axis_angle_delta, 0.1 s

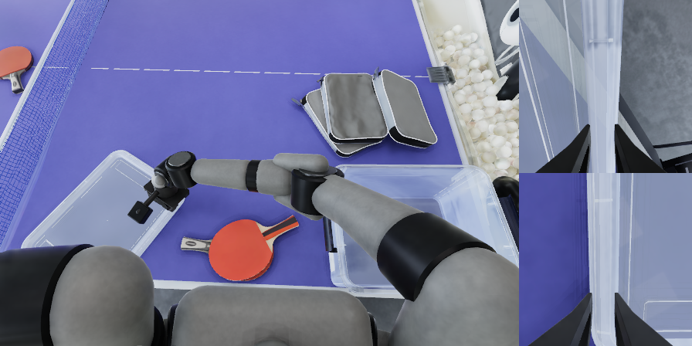R 280 280 30, -23 13 -96, 51 86 0, 17. L 80 556 29, 0 1 -100, -86 51 0, 19. Camera 49 12 775, 42 2 -91, 4 -100 0

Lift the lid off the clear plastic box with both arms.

right position: 0.3 -0.2 -0.2; rotation: 0.02 -0.99 -0.11 0.4; gripper: 0.0
left position: 0.2 -0.2 -0.1; rotation: -0.43 -0.02 0.90 0.6; gripper: 0.0
